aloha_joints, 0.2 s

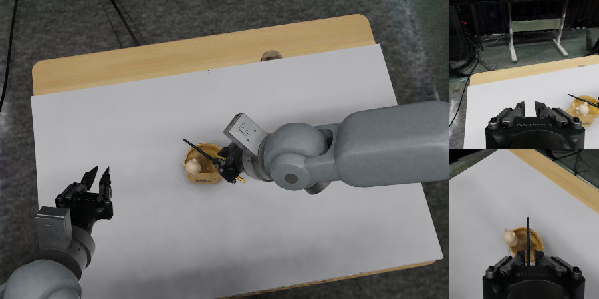R joints -2 61 -80 97 91 -26 32, 436 20 106, 36 35 -87, 70 -71 0, 15. L joints 58 -16 33 -120 -68 -3 -34, 421 228 189, 77 -22 -60, -26 -96 2, 19. Camera 97 63 1137, 32 -6 -94, -17 -99 0
[1.017, -0.273, 0.579, -2.092, -1.190, -0.046, -0.595, 0.19, -0.042, 1.061, -1.401, 1.699, 1.589, -0.446, 0.564, 0.15]

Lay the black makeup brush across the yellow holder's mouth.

[1.017, -0.273, 0.579, -2.092, -1.190, -0.046, -0.595, 0.19, 0.022, 0.943, -1.390, 1.846, 1.616, -0.486, 0.582, 0.15]
